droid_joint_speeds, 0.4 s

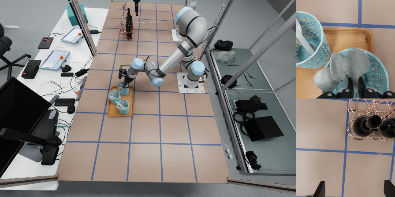R joints 91 -84 85 -95 -93 -4, 556 -245 325, 3 -4 -100, 7 -100 4, 88. L joints -62 -109 -115 -22 79 23, 630 504 104, 41 2 -91, 5 -100 0, 12. Camera 449 1137 1026, -3 -49 -87, -100 -1 4

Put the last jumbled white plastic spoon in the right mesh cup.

[0.00, 0.00, 0.00, 0.00, 0.00, 0.00, 0.00, 0.00, 0.00, -0.01, 0.00, 0.00, 0.00, 1.00]
